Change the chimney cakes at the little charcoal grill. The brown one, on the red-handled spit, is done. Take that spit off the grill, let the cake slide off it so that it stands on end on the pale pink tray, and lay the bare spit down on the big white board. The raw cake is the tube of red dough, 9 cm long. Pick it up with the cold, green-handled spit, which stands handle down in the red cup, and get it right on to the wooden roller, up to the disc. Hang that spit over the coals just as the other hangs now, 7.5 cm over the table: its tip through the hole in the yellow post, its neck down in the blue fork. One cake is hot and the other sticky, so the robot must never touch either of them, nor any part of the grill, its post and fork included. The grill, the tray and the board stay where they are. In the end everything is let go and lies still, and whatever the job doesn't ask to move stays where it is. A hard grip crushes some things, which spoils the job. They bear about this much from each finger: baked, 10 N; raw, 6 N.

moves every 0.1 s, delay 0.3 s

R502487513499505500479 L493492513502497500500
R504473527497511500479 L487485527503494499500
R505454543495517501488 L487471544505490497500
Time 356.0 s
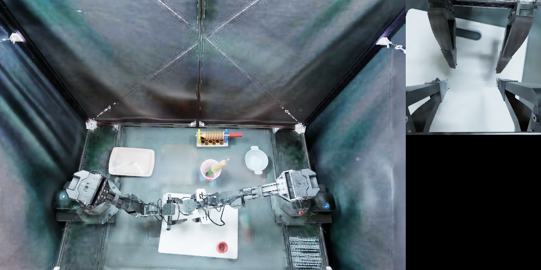C564 R496797294449586491517500401061 L490801293590544502498500600061

R505442555495522503500 L490463553506487496500
R505436559495524504500 L496458557506485496500
R506434558495524504500 L502458557506485496500
R510436558496524504500 L512458555505486496500
R513437559496525505500 L523455553505486494500
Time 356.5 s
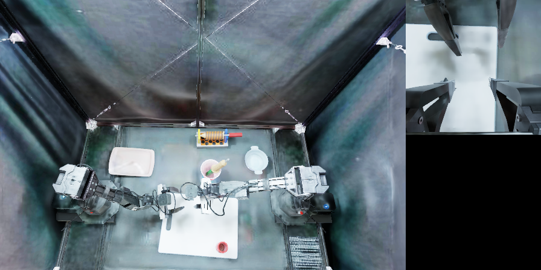C564 R499786307451587497497495400041 L485792309589543517485492599061

R518440560496527505500 L533454548504487494500
R523443560495528505500 L539453544504487493500
R527451558495530505500 L549456533503488492500
R530457556495531505500 L556462524503488493500
R530466551495531505500 L562476509503489494500
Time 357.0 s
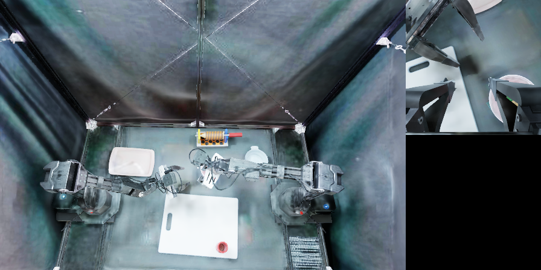C564 R506764330450586509459486410041 L491776333585536539464484592061

R529473547495531505500 L563488497503491494500
R526482541495531505500 L551499488502494496500
R523487538495530505500 L538504488502497497500
R521493534495530505500 L522499493501498497500
R520497532495531504500 L512493496501500497500
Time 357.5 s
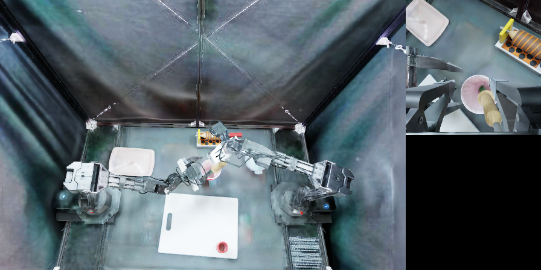C564 R519753351455586523423476441041 L514768341578529555448482584061

R520502530495531503500 L507489497501501497500
R520507528495530503500 L506489497
R519512527495530502500 L506489497
R519515526495530502500 L506490497
R519518524494530501500 L504491497
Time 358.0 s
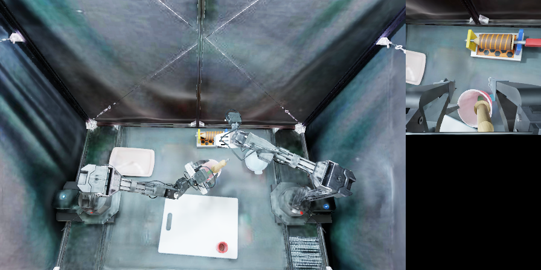C564 R527752364464587534407467486041 L520771339577528557446481582061

R520519524494531501500 L503494497
R520520523494531501500 L501496498
R519520522495530502500 L501497499
R519521521495530502500 L500498500
R520522520495530501500 L500498500
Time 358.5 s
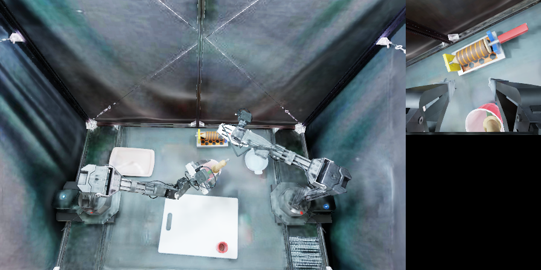C564 R534759373478589539413464534041 L521769339578527557446481582061

R521523520495531501500 L500498500
R520524520495531501500
R519524519496531502500
R519524520496531502500 L500498500
R518525520496530502500
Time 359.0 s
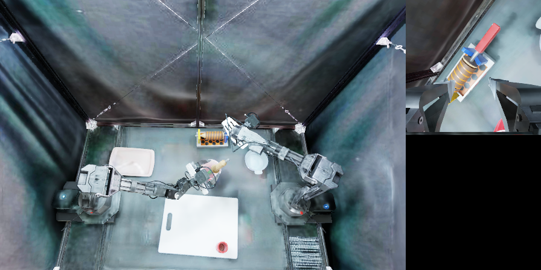C564 R541769380492592538441465573041 L522769338578526557447481582061

R518527520496530501500
R514524519498524502500
R511521516498518501500
R507511512500510501500
R504503509500505500500
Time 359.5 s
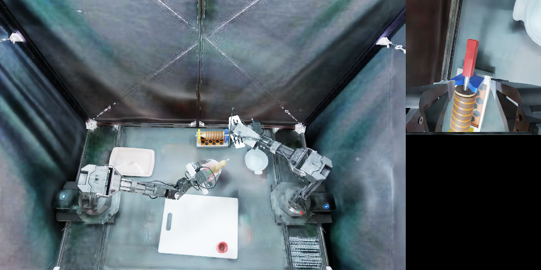C564 R548782386506595531482471594041 L522769338578526557447481582061

R502497507
R502497506
R502496506
R502496506
R502496505
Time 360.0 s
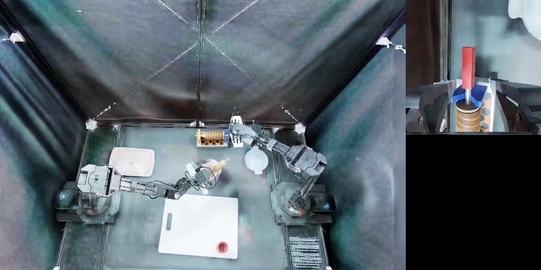C564 R550787388509596528493472596041 L522768338578526557446481582061

R502498503
R501499502
hold
hold
hold
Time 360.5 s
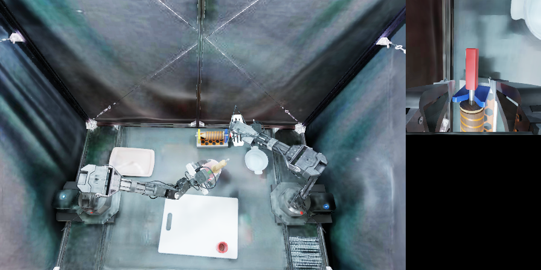C564 R550786390509595529494472596041 L522768338578526557446481582061

hold
R501512504 L511504509
R502524507 L521509516499499500500
R503528508 L523515521
R505527505 L520517522
R505520502 L514514516
R504515500 L510512511
R504510498 L505509506
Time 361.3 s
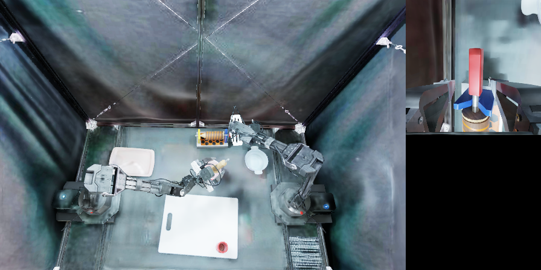C564 R550792393508595530494471595041 L528769342578525557446483582061

R504507496 L502508505
R504505496 L501508504
R504504497 L500508504
R503504497 L499509504
R503504496 L499509504
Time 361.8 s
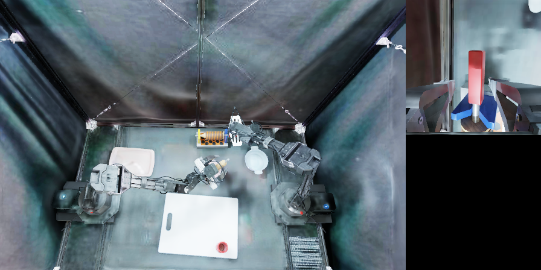C564 R550795394508595530494471595041 L531770344578525557446484582061

R502503497 L500507503
R501502498 L500503502
R501501499500500500460
R500501499501500500460
R500500500501500501474
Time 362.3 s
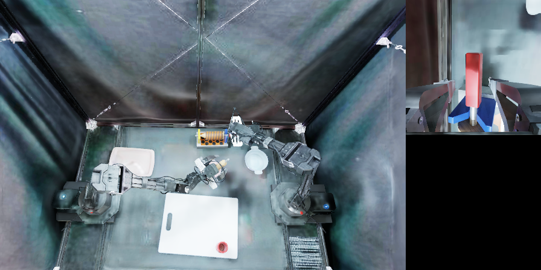C564 R551796393509595529494471596041 L531772345578526557446483582061

R500499500500500500483
R500498499500499500483
R500498499500500500483
R499490500500500496490 L500500500500500500460
R500481500501500492490 L500500500500500500460
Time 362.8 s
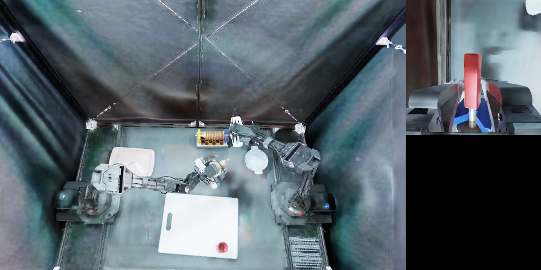C564 R551797393509595529494471596018 L531772345578527557446482582061

R498475501501499490490 L500500500500500500460
R493474501502498489490 L500500500500500500472
R492475502502499489490 L500500500500500500477
R492475502502499489490 L500500500500500500477
R495475502502499490490 L500500500500500500477
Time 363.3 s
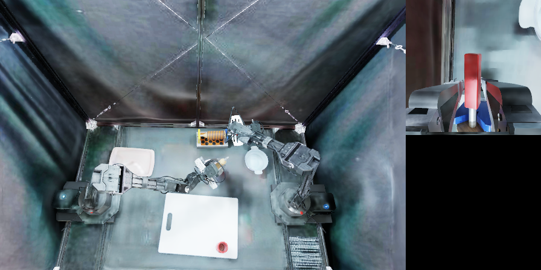C564 R553792393519594528492472596018 L531772345578527557446482582024

R499475502501499490490
R508479503501499494490
R515484504501499497490
R518483504502498506490 L499486500
R522480504502500513490 L498472500
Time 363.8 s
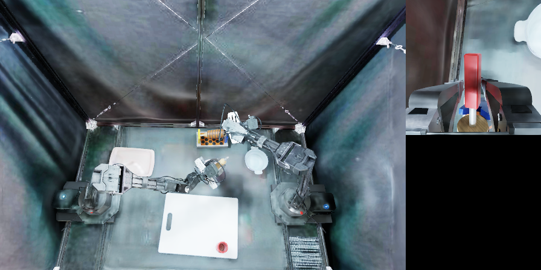C564 R554783393534589529488474596018 L531772345578527557446483582024

R502480500502497520490 L497456499
R481483494503494524490 L496441498500500497490
R451487491504488520490 L496432498499500496490
R433490493506484514490 L496428497499500496490
R420493495507481509490 L491429485499503497490
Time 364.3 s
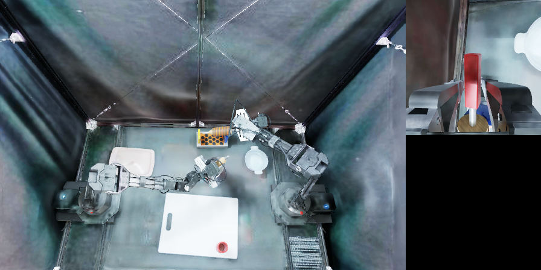C564 R559777393521593530489472595018 L531766346577529557446480582024

R414495499508481507490 L486431473499506498490
R415496501508481505490 L478454451499511500490
R417496504509482505490 L473475435499515502490
R418498504509482505490 L469500427501517504490
R417499503509482505490 L468513427502517506490
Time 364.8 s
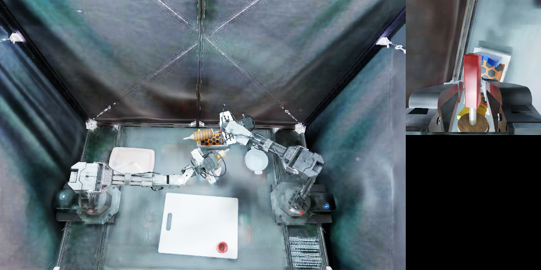C564 R531776390498593538473463589018 L526741342578529556449478583024

R417504502510482505490 L467521430502517506490
R418508501511481505490 L466523432502517506490
R420513501511481505490 L465524434502518506490
R421516501512482506490 L464526435502518506490
R424518503514482507490 L464528436503518506490
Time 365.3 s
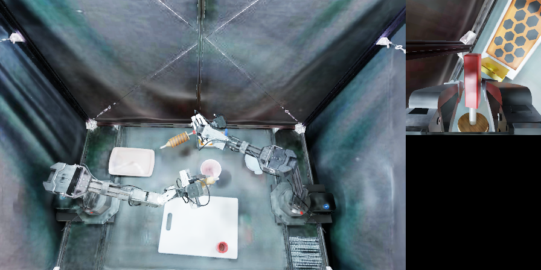C564 R498780391483588545454453575018 L514743313586535537472474592024

R426518503516481507490 L463529436503518506490
R443509505516485507490 L462529437502517506490
R459499507516489506490 L461529438502518506490
R475489506511493505490 L461530440502518506490
R485484504506496505490 L461529443502517505490
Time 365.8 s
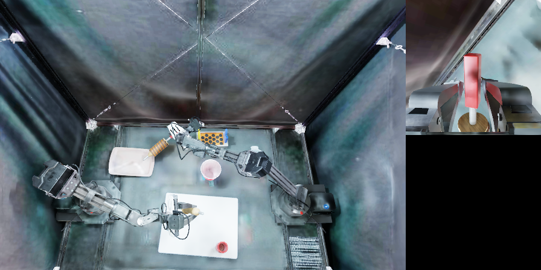C564 R469794392467578553439440552018 L499754285589542515499469595024

R489482500503498504490 L467524454502514504490
R491482500503499504490 L474520465502511504490
R492484499503499504490 L485514483502506503490
R492483499502499504490 L492510493501503502490
R493485499502499503490 L496508499
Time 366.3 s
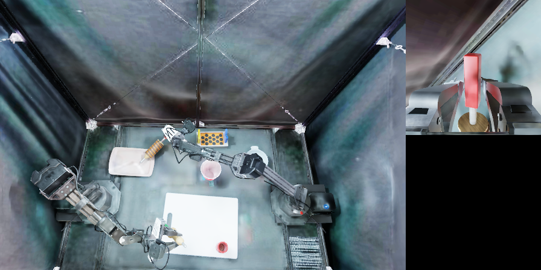C564 R462797394462573557437434541018 L485764261588548494524468592024

R494486499 L496508499
R496491498 L497508499
R498494499 L497508499
R499495499 L498506499
R500495500 L498504499
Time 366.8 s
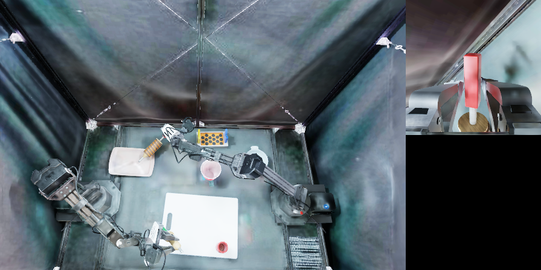C564 R461794394459570558439432540018 L483765258587549492527468591024

R501496501 L499503499
R500496501
R500496501
R501497501
R500497501
